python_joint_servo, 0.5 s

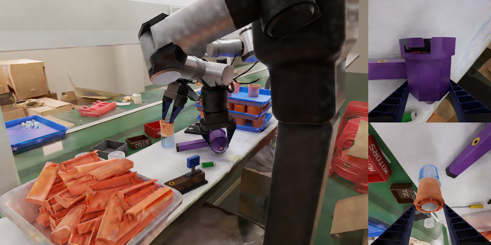R joints -66 -28 56 -79 -64 67 78, 427 49 112, 11 32 -94, -94 33 0, 53. L joints -66 35 -86 -110 54 63 42, 232 -17 39, 3 -26 -96, -75 -64 15, 68. Camera -192 761 439, 57 -75 -34, -80 -60 -1
right.servo_j([-1.149, -0.482, 0.977, -1.384, -1.123, 1.169, 1.358])
right.gripper.move(0.053)
left.servo_j([-1.152, 0.607, -1.496, -1.922, 0.937, 1.108, 0.725])
left.gripper.move(0.068)

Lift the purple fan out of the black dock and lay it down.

right.servo_j([-1.103, -0.431, 1.011, -1.279, -1.095, 1.085, 1.297])
right.gripper.move(0.012)
left.servo_j([-1.145, 0.604, -1.498, -1.919, 0.928, 1.109, 0.718])
left.gripper.move(0.086)
